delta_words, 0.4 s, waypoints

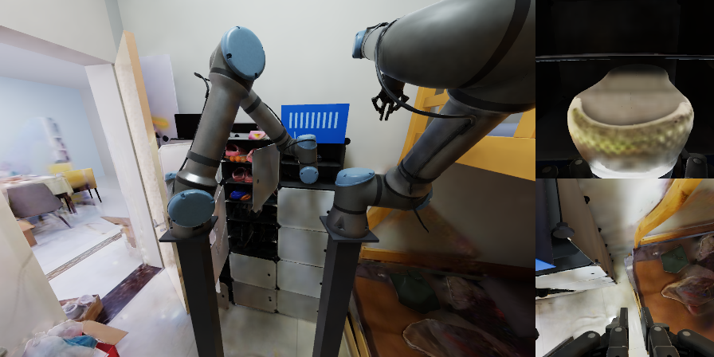R 523 -40 787, 13 94 31, 93 0 -37, 16. L 229 156 954, 18 -10 98, -98 -1 18, 67. Camera 387, 0 30 95, 100 0 0

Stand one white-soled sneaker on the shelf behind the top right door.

R tipaway 0 close 1 L right 16 down 10 away 80 tipaway 1 ccw 2 close 39
